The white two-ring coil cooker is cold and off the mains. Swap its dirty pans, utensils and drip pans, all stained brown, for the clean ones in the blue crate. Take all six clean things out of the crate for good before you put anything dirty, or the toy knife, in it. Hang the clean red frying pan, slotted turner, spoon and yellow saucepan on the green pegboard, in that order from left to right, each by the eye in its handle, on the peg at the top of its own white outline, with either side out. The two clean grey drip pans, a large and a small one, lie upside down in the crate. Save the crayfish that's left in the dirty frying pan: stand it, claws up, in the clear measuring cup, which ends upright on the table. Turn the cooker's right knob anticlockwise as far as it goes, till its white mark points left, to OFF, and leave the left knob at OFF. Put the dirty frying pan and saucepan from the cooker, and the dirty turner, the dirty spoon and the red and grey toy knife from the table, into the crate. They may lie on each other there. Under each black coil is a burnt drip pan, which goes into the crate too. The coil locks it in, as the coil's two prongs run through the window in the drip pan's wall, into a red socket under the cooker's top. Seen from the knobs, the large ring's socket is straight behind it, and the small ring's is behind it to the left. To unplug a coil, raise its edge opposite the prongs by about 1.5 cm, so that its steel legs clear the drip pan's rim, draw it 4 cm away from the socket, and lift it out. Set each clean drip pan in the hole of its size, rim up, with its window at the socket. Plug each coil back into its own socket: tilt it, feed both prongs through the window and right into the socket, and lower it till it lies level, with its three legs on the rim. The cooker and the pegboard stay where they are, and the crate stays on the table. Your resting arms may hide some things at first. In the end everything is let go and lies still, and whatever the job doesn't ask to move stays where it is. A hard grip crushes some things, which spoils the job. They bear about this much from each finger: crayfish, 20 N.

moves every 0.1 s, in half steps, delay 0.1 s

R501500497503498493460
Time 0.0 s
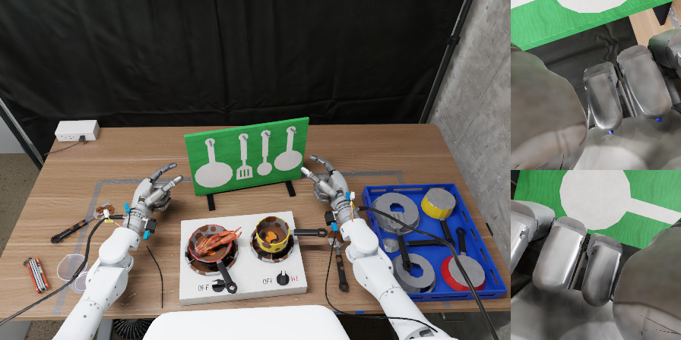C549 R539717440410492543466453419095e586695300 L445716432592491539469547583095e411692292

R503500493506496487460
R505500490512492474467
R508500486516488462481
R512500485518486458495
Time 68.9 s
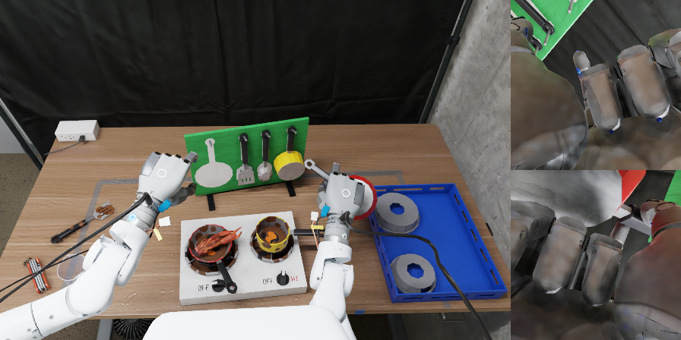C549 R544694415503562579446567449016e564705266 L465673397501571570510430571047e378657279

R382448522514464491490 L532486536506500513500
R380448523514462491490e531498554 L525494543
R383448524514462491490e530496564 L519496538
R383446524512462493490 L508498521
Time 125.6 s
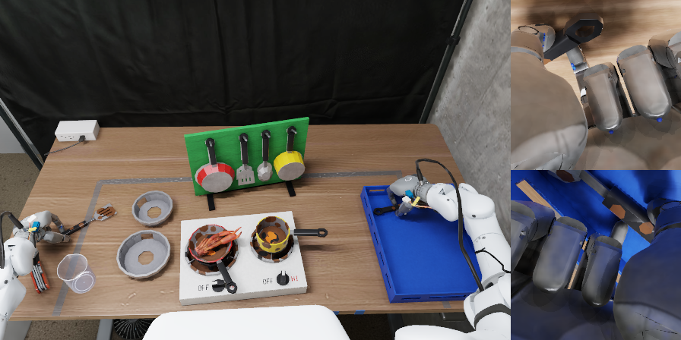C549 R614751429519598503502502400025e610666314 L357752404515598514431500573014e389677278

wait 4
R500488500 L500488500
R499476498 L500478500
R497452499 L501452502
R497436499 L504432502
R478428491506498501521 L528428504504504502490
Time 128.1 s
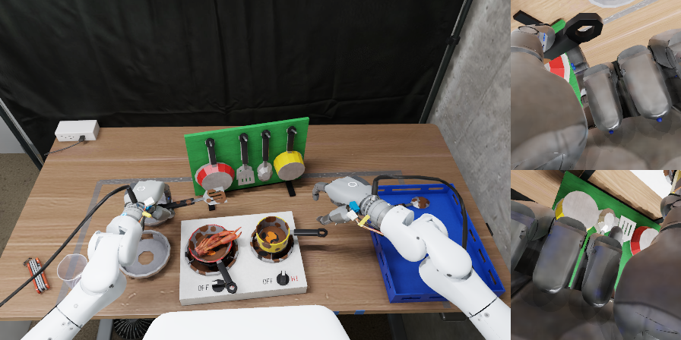C549 R538700391472593523508526404045e619670274 L448717406512596526469479593014e394683278

R399466460501496516500 L633460504508518502490
R412484491500496512500 L633456504508518502490
R422498516500496507500 L630454504508518502490
R447504529 L625454504508518502490
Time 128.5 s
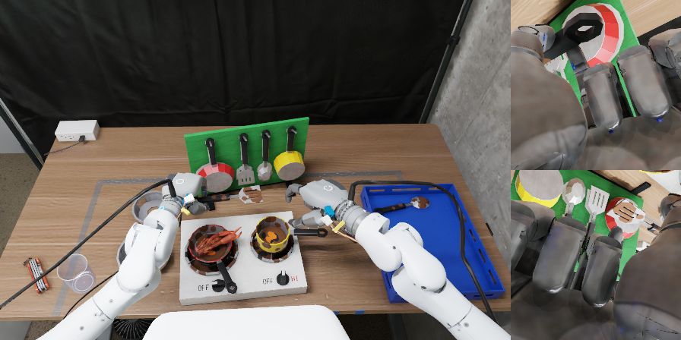C549 R521697389465591523507527404045e616675277 L473710407512595529480473594014e402687288

R464504525 L618458504508516502490
R483502515 L588468504506512501490
R494500506 L560480502503510501490
L525490503
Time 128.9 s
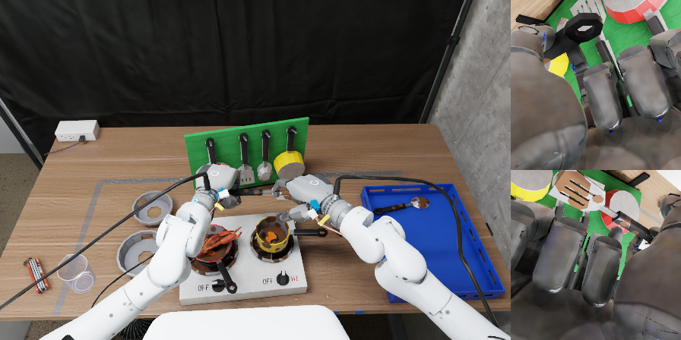C549 R517697392464590523508527404045e614677283 L491704407514594532489470595014e409690296

L508496502
hold
hold
R491502508
R483502518
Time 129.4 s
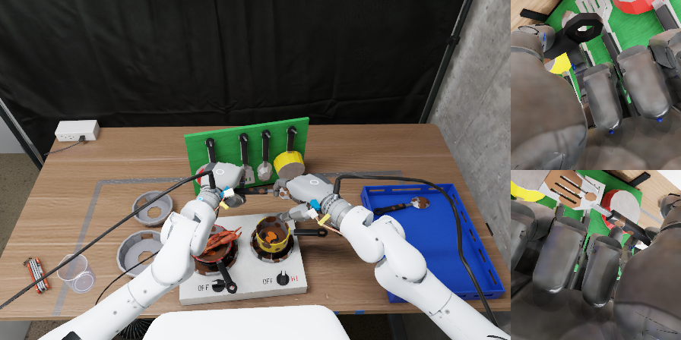C549 R516698392464591522508527404045e612678285 L492703408514594532490469595014e410690297

R467500535
R455498549499500503500
R449498554498500504500
R448500556
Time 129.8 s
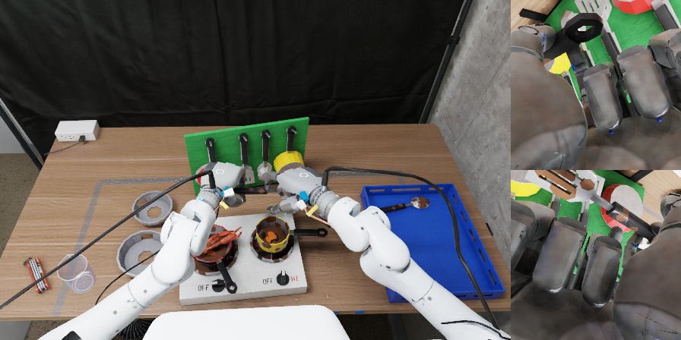C549 R509699401463591521507526404045e607682293 L492703408514594532490469595014e410690297

R457510544
R464522532499500503500
R476528518
R482528509
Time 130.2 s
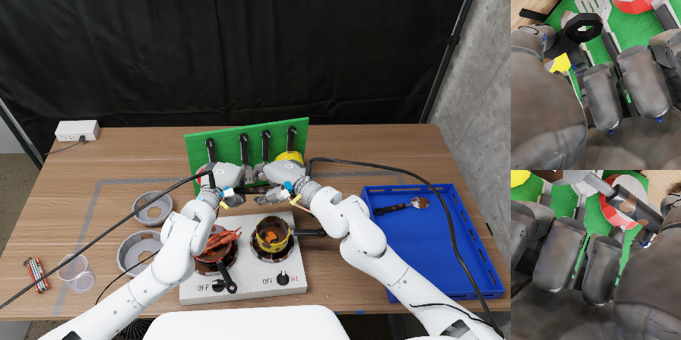C549 R502702408462590521507525403045e601685301 L492703408514594532490469595014e410690297

R492518505
R495512503
R498504501500500500460
R498500501500500500460
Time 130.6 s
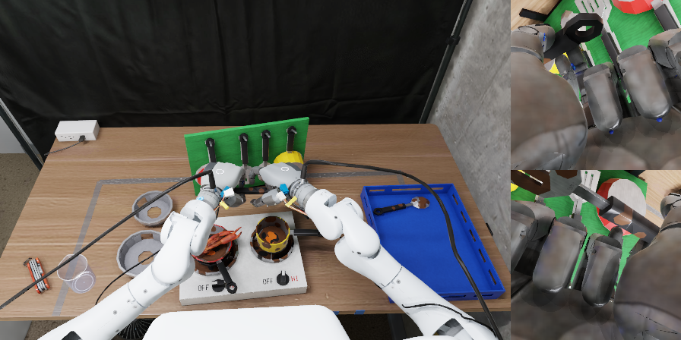C549 R501705408462590521507525403018e599686301 L492703408514594532490469595014e410690297

R500498500500500500483
R499500498500500500487
R499500498500500500487
R499500498500498500487
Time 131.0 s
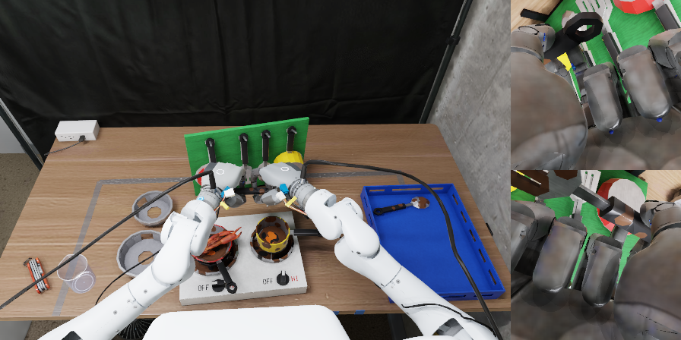C549 R501705408462590521506525403015e599686301 L492703408514594532490469595014e410690297

hold
hold
hold
hold
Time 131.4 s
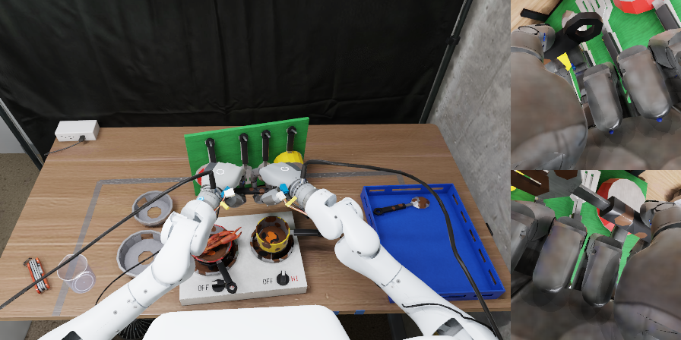C549 R501705408462590521507525403015e599686301 L493703408514594532490469595014e410690297

L498500501500498500523
L498500501500498500523
L500500500500500500515
hold
hold
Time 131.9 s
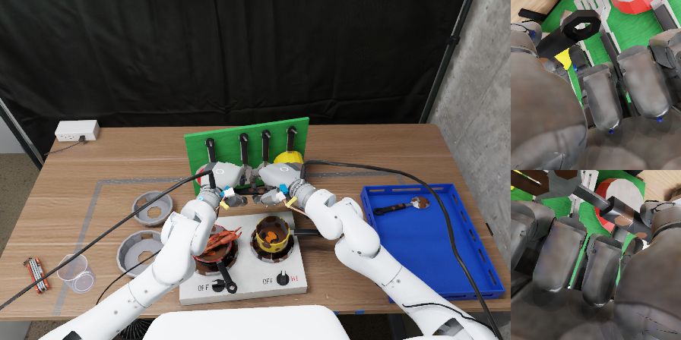C549 R501705408462590520508525403015e599686301 L492703408514594532489469594031e410690297

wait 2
L497488495
L496478490
L490464476
L483458461
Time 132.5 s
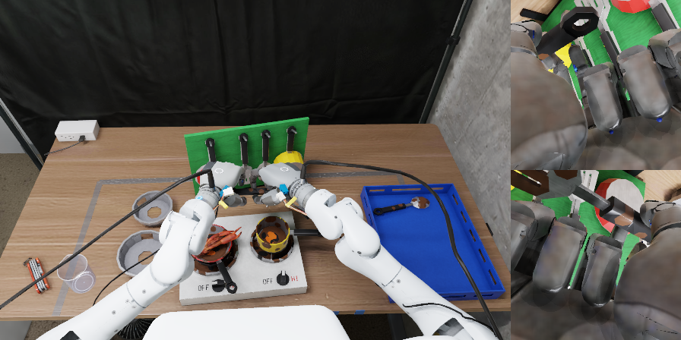C549 R501705408462590520508525403015e599686301 L491700405514594532489470595032e408689296

L475468442
L471480431
L469492425
L469494428
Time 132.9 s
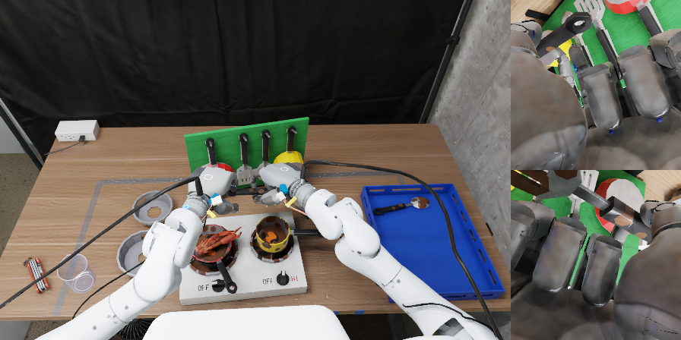C549 R501705408462590520508525403015e599686301 L485695393514594532489469594032e402687289

L477496444
L484498460
L494500480
L499502491
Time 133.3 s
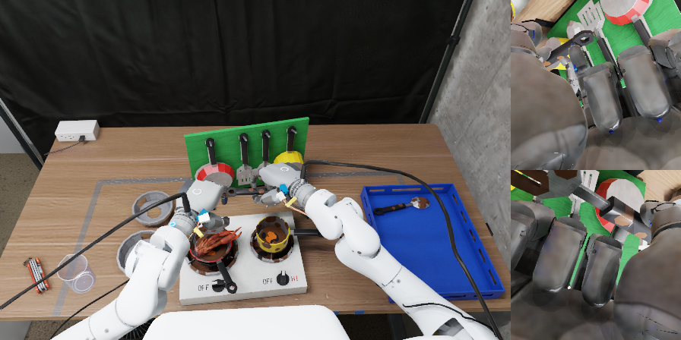C549 R501705408462590520507525403015e599686301 L482694385514594532489469595032e397685282

hold
hold
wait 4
R517504504500504500490
R535508506497506499490
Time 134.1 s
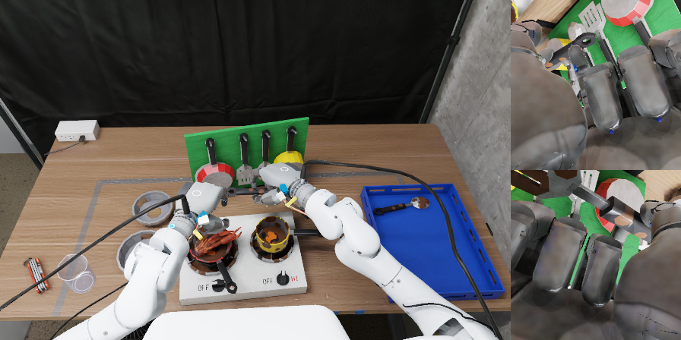C549 R502705409462590521506525403015e600686300 L482694385514594532489469595032e396685281

R570520513496510500490
R596528518494514499490
R619536520492518498490
R622536521493518500490
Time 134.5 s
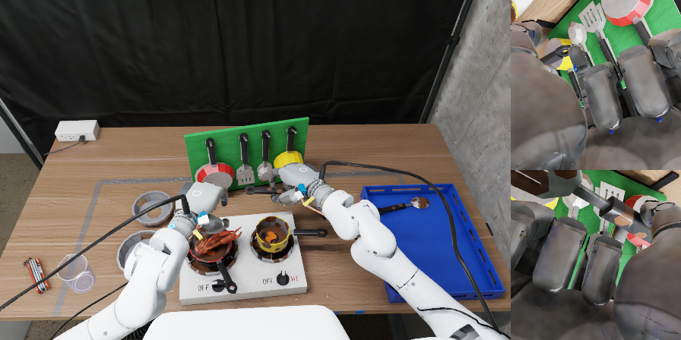C549 R519710412464591521498521402015e605683296 L482694385514594532489469595032e396685281

R625536523493518500490
R624538521492518498490
R625536523492518498490
R624536521493518500490
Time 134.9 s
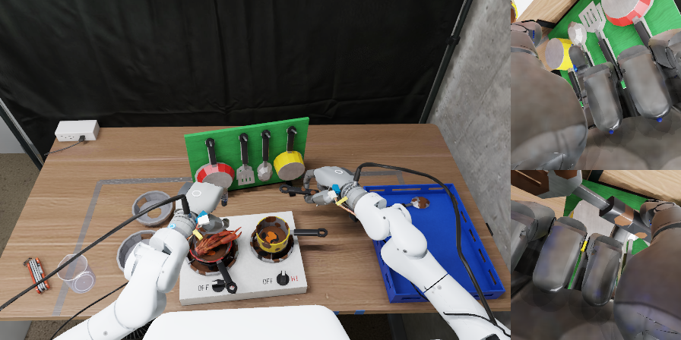C549 R543716416466592520486516402015e611679290 L482694385514594532489469595032e396685281

R627536522493518500490
R626538520490518499490e521474492
R624536521492518498490e518476498
R623534522492518498490
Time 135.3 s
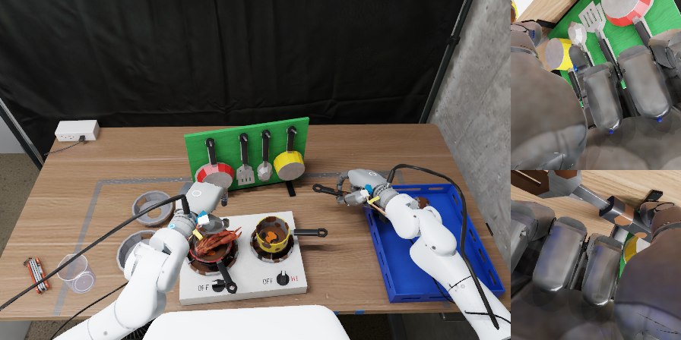C549 R568723421469593519474511404015e614675288 L482694385514594532489469595032e396685281

R622534521493518500490
R624532524493518500490
R625530526493518500490
R622530525493518500490
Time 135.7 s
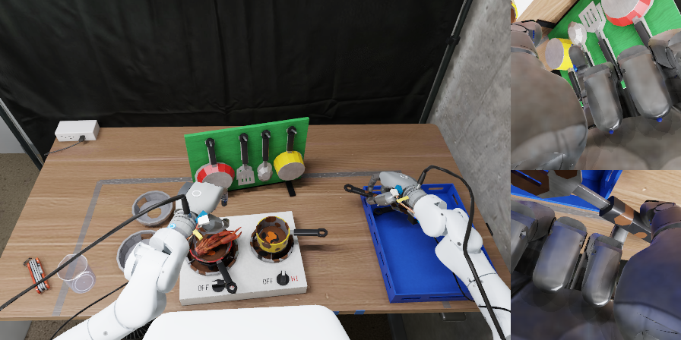C549 R592730425472594518462506408015e615673290 L482694385514594532489469595032e396685281

R603536521493516500490
R586542517494514501490
R549552510497508502490
R523558507
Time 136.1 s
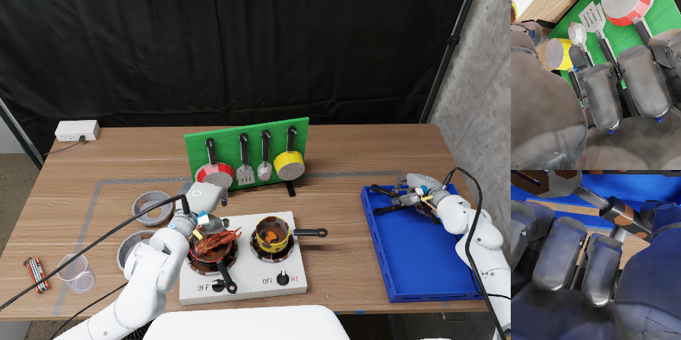C549 R611738429474595518453504412015e614673295 L482694385514594532489469595032e396685281

R501556502
R496548500
R496530500
R494518499
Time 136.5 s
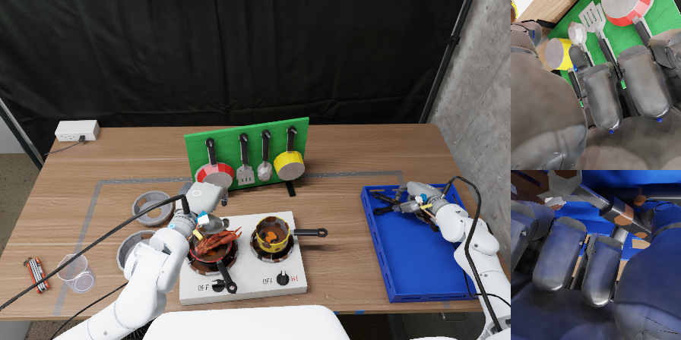C549 R611747429473595517453503412015e611675298 L482694385514594532489469595032e396685281

R496506500
R494504501
R494502501
R494502501
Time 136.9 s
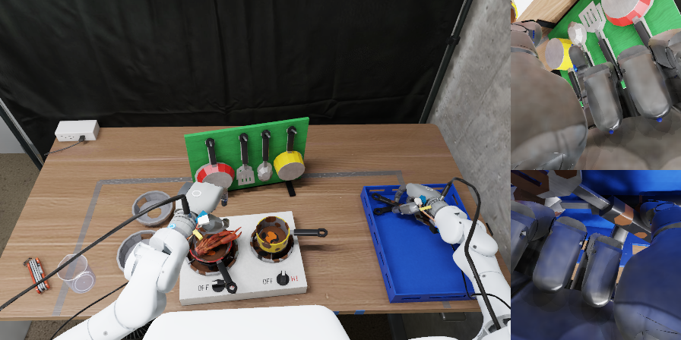C549 R612748429473595517453503412015e611676299 L482694385514594532489469595032e396685281

R494502499
R494502499
R494502499
R496502500
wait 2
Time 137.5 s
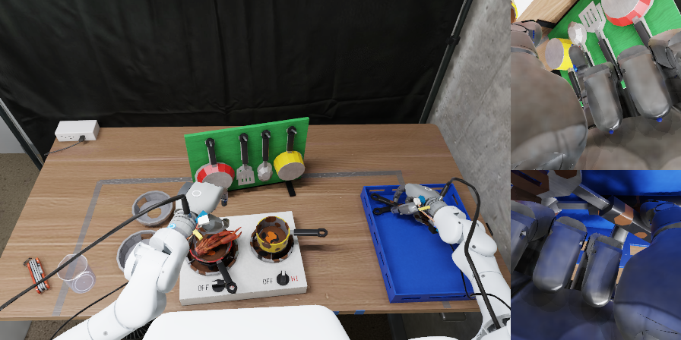C549 R611748429473595517453503412015e610676299 L482694385514594532489469595032e396685281

hold
R502498499500500500514
R502498499500500500514
R502500499500500500510
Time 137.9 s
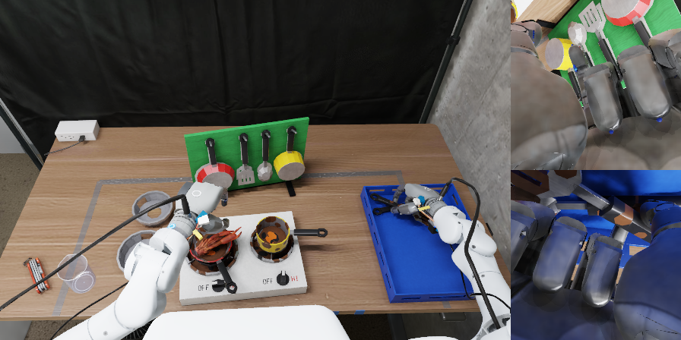C549 R611748429473595517453503412023e610676299 L482694385514594532489469595032e396685281

hold
hold
hold
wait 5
R500492500 L483502511499502503519
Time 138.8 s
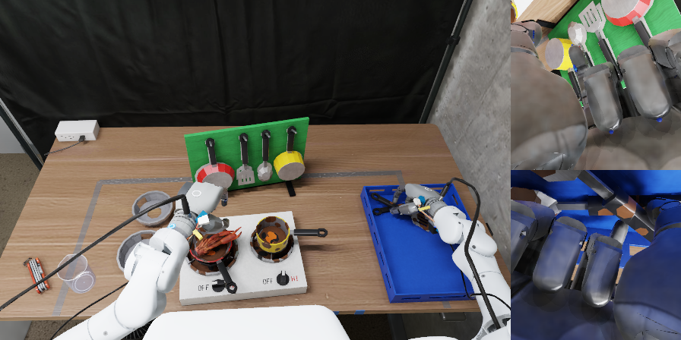C549 R611748429473595517453503412025e611676299 L482694385514594532489469595032e395683281

R501484502 L467504519499504506519
R501466502 L427506541500506512509
R500454500 L400510556500510514500
R500450500 L371508565502508518500
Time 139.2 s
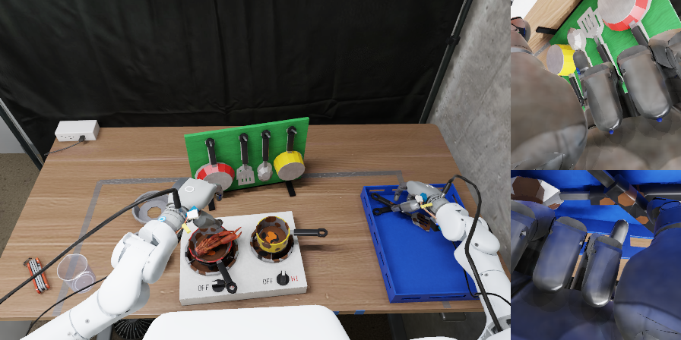C549 R611742429473595517453502412025e612674298 L472697390512595529498471596049e388674279

R502452499 L362508563503508519500
R501464497 L359512553500508519500
R502474499 L358514544499508517500
R499490498 L355518529499508517500e484462475
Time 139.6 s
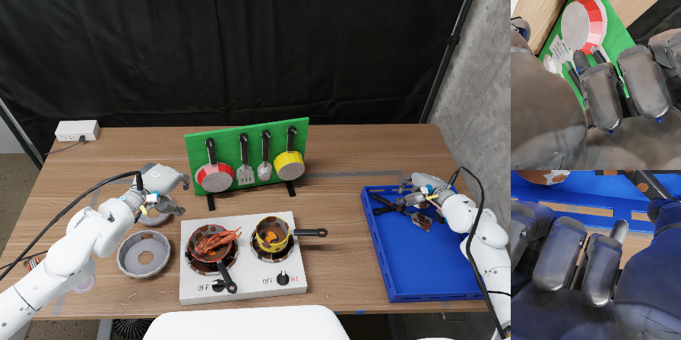C549 R612735429473595517453503412025e615672296 L447699400504596529510471595049e379659276

L356522515499508517500e493484474
L358526499498508515500
L357526491498508515500
L360528480496510517500e501502483
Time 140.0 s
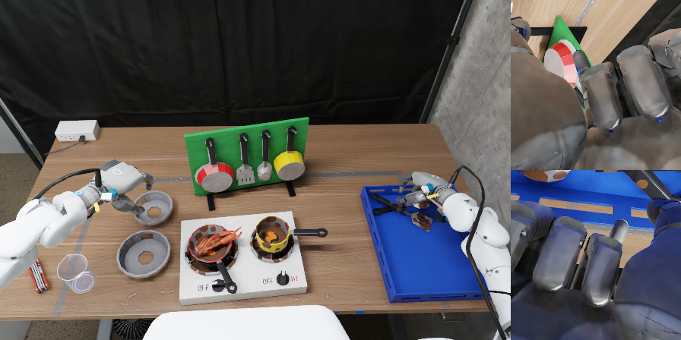C549 R612734429473595517453503412025e615671295 L421703400495596529522473594049e377653272

L361530474496510517500e503514489
L367526473499508513500
L366522471500510514500
L366528464498510515500
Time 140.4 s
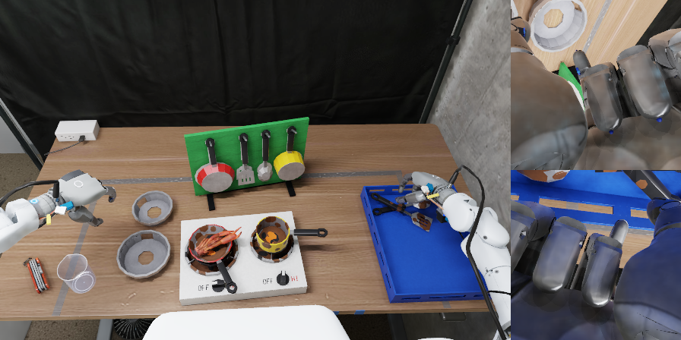C549 R612734429473595517453503412025e615671295 L395709394486595529534477591049e376652271

L368528463495510515500e500500519
L375530458495510515500e500506523
L382524463500510512500
L391528450500512514500
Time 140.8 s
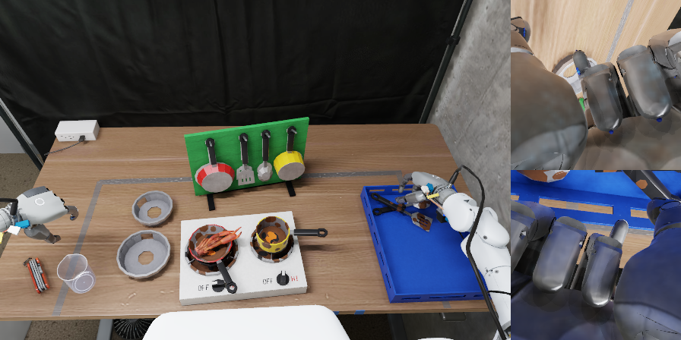C549 R612734429473595517453503412025e615671295 L370716385478593529545484588049e376649273

L396538436496512517500
L411548419495512518500
L421558403496514519500e500504467
L436560398496516519500e502516454
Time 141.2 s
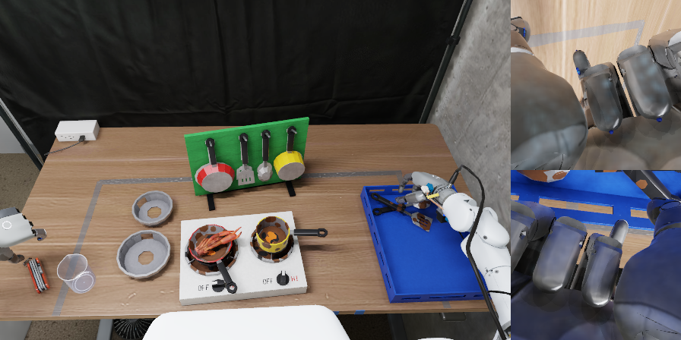C549 R612734429473595517453503412025e615671295 L350724370467590530557493582049e375645272

L449554404496514517500
L464540428497510511500
L479532447498506508500
L487516472
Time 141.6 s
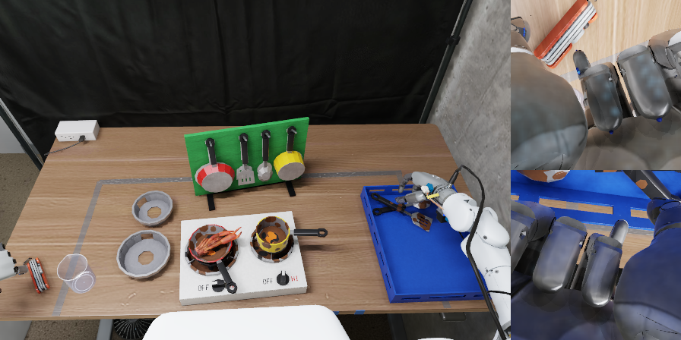C549 R612734429473595517453503412025e615671295 L342733356461586532564500577049e375647265

L501506490
hold
hold
hold
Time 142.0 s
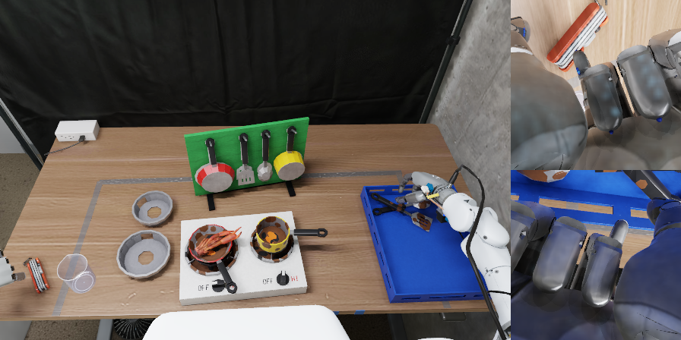C549 R612734429473595517453503412025e615671295 L342733354461586532564500577049e375647263

hold
L506506506
L515512512
L533528522
L546538528
L551544532
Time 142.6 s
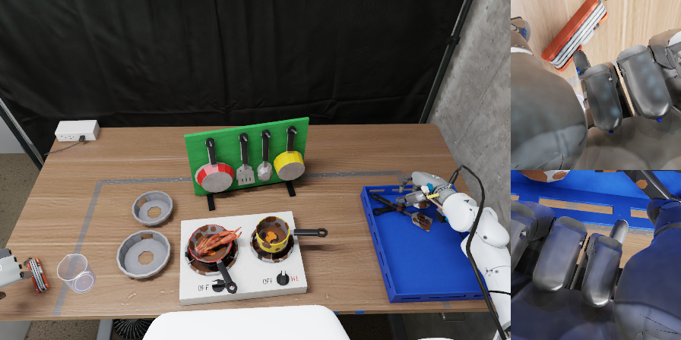C549 R612734429473595517453503412025e615671295 L347738358460586532563501577049e376650264

L547544534
L531542530
L516542525
L497536518
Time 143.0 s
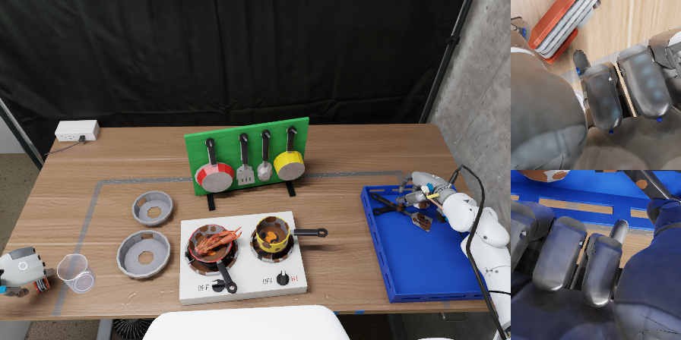C549 R612734429473595517453503412025e615671295 L353746364461586532564500577049e377655267

L491530513
L491518508
L496510505
L497504502499500498460
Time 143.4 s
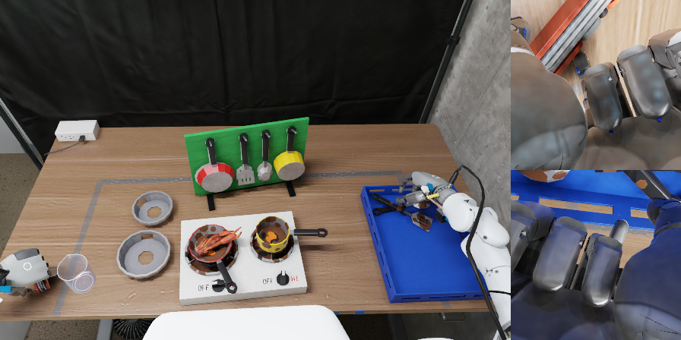C549 R612734429473595517453503412025e615671295 L352750366461586532564500577049e378657271

L497504499499500498460
L497502499500500500473
L499502498500500500473
L501502497500500500473
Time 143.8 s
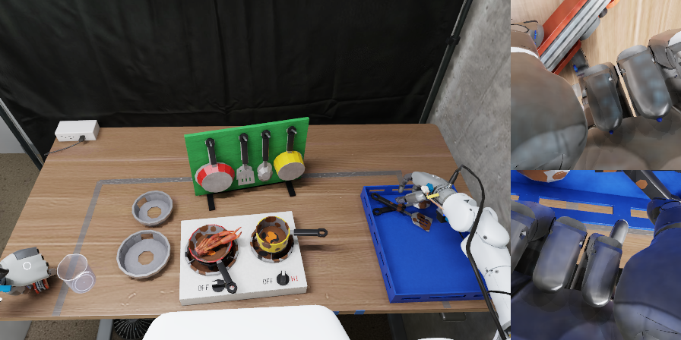C549 R612734429473595517453503412025e615671295 L352750366462587532564500577029e378657272

hold
hold
hold
hold
R489490493503494498539 L499490498
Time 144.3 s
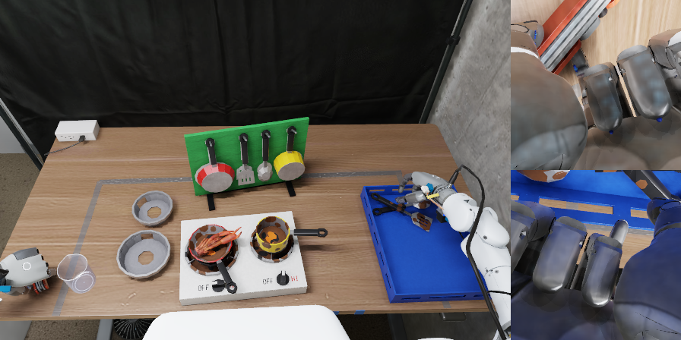C549 R612734429473595517453503412025e615671295 L352750366462586532564500577029e378657271

R475482487507488496539 L497478499
R452466473515474493518 L494452501
R436456462519464493500 L493432504
R426452454521460489500 L496420505
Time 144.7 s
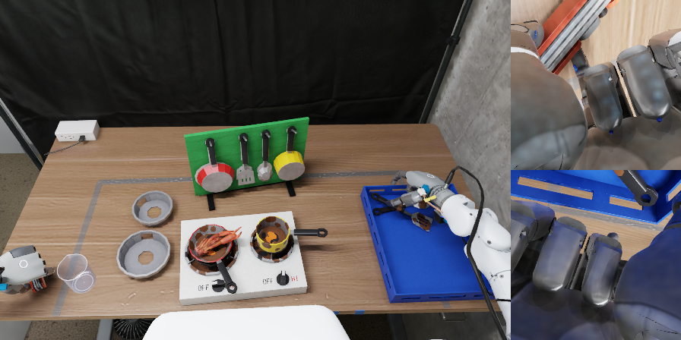C549 R602728424473594522469513406063e618669290 L352743366462587532564500577029e377653270

R423450452522458486500 L499418503
R417448451522458486500 L518422505499504503490
R418446452522458486500 L536428508499508506490
R418444452523458483500 L572438516501518509490e501504478
